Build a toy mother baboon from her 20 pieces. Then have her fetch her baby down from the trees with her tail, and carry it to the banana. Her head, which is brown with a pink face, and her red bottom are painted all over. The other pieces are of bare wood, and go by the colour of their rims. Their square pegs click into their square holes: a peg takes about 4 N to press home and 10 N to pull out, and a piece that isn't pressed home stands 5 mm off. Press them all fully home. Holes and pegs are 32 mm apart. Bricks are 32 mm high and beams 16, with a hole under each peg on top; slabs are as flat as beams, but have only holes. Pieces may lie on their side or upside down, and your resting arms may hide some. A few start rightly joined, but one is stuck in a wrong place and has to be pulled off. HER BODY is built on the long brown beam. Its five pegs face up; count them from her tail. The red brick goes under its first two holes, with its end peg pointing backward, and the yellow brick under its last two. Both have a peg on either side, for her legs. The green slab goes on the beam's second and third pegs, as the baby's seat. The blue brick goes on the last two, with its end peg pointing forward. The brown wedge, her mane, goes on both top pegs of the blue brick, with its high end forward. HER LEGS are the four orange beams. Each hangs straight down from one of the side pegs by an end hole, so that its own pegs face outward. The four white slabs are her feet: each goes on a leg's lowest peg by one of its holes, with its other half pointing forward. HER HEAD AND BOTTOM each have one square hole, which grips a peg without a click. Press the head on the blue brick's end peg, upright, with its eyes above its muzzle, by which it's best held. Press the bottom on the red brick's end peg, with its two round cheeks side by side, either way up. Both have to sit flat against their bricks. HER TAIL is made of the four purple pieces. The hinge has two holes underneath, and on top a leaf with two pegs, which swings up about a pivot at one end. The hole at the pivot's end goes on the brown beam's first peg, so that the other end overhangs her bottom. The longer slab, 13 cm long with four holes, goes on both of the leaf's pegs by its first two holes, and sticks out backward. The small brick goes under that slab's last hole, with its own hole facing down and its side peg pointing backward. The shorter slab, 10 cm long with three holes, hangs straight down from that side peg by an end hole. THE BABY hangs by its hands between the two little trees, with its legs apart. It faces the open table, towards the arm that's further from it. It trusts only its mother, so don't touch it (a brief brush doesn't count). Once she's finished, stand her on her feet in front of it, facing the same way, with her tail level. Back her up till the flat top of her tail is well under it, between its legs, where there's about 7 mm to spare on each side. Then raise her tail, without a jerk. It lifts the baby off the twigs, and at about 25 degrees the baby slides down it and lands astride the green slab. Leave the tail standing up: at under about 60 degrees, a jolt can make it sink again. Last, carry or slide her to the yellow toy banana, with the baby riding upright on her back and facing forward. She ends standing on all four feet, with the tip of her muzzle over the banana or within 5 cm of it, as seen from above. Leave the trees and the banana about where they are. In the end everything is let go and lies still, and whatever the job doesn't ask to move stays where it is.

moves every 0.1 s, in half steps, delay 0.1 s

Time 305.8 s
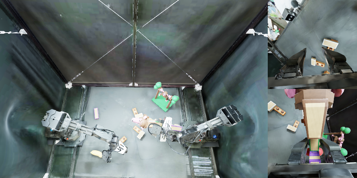C563 R535752314452567557527450582031 L482795283514598484425521563050

R499506502 L489546607541526540500
R498504499 L492536579526518527500
R498506499 L497530553516510519500
R498504499 L502516525506506508500
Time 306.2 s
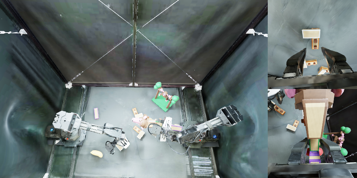C563 R535753314453567557527449582031 L479803296496600501430497572050

L506506510
L510496503
L510492503
L507490504
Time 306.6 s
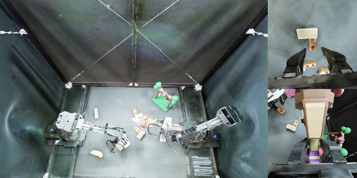C563 R535753314453567557527449582031 L479805297494600501431495572050

L508488502
L508488502
L508488502
L508488502
L506490502
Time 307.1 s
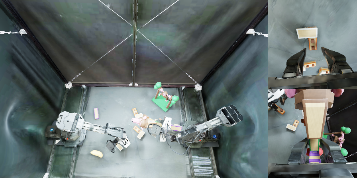C563 R535753314453567557526449582031 L480804297495600501432496573050

L504492501
L502494501
L501494498
L500494500
L500496500
hold
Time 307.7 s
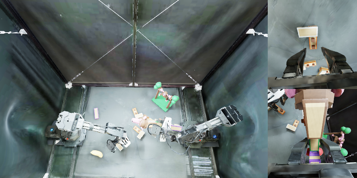C563 R535753314453567557526449582031 L480804297495600501431496573050

hold
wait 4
L500520500
L500540500
L498554501
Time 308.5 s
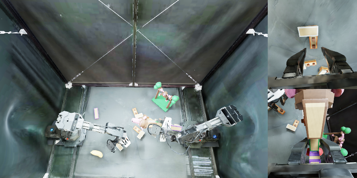C563 R535753314453567557526449582031 L482805297498600500431498573050

L491562502
L489552501
L487544501
L487532501
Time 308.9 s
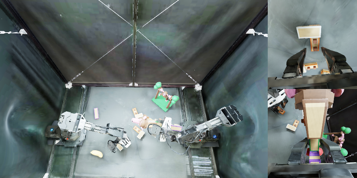C563 R535753314453567557526449582031 L482810297498600500431499573050

L487526501
L487522501
L487522501
L487522501
L487522501
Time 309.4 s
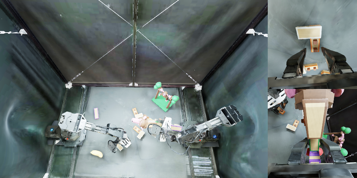C563 R535753314453567557526449582031 L482811297498600500431498573050

L492516500
L494508500
L496504499
hold
